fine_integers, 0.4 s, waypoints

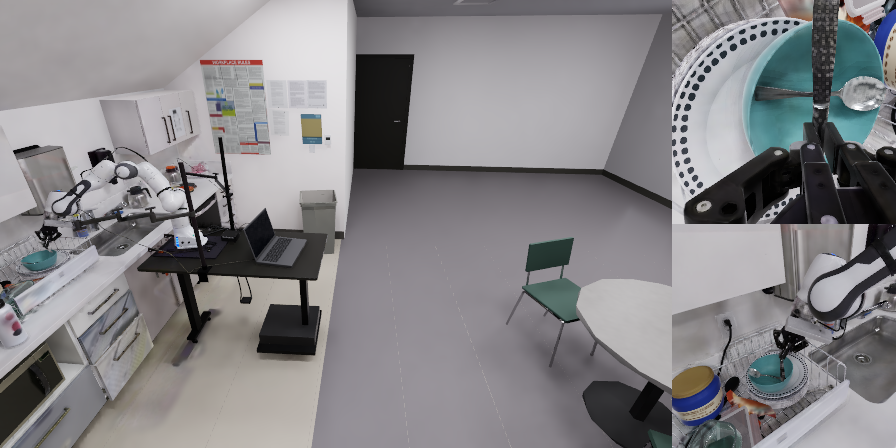R 676 355 209, 25 41 -88, 47 74 48, 11. Camera -1224 1974 1231, 6 -89 -45, -100 -6 0
67627,35549,20914,8190,28064,7197,1112

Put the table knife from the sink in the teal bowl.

70494,38013,16321,8259,27910,7353,40
